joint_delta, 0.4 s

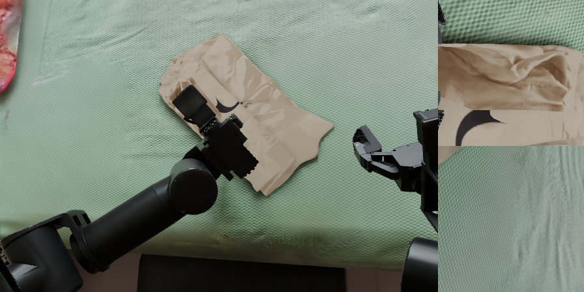R joints 31 -8 -23 -130 -2 40 34, 365 -342 160, 78 19 -59, 24 -97 0, 82. L joints -18 1 -59 -76 72 -12 87, 383 8 39, 37 33 -87, 67 -74 0, 46. Camera 132 -197 853, 26 23 -94, 3 -97 -23

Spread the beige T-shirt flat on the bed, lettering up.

L495500492508506494497499
